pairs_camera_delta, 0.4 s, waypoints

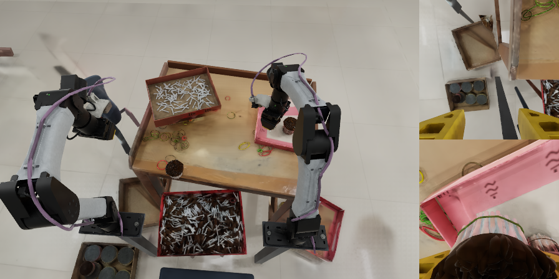R 244 -70 968, 1 55 83, 58 -68 45, 53. L -354 -17 819, 4 30 95, 99 12 -8, 40. Camera 881, 0 -52 -85

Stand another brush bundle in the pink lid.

R: position x=+0 y=+15 z=+44 rotation rx=+1.6 ry=-1.1 rz=-1.6 grip=-21 | L: position x=+0 y=+0 z=+0 grip=+1
